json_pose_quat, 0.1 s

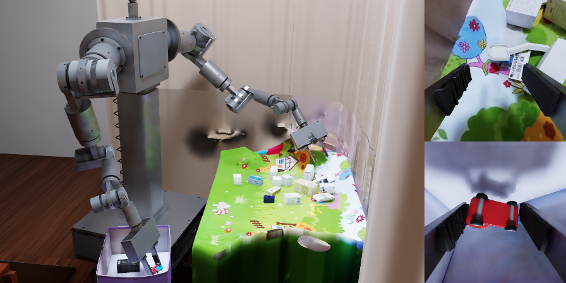R 292 -570 -48, 35 1 -94, -2 100 1, 57. L 761 309 117, 57 -31 -76, -79 -48 -39, 59. Camera 943 -1737 923, -32 88 -34, 94 34 0
{"right": {"position": [0.292, -0.570, -0.048], "rotation": [0.177, -0.010, 0.984, 0.005], "gripper": 0.057}, "left": {"position": [0.761, 0.309, 0.117], "rotation": [0.023, -0.788, 0.510, -0.343], "gripper": 0.059}}

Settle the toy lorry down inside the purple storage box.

{"right": {"position": [0.291, -0.573, -0.046], "rotation": [0.176, -0.013, 0.984, 0.002], "gripper": 0.052}, "left": {"rotation": [0.024, -0.788, 0.510, -0.343], "gripper": 0.058}}
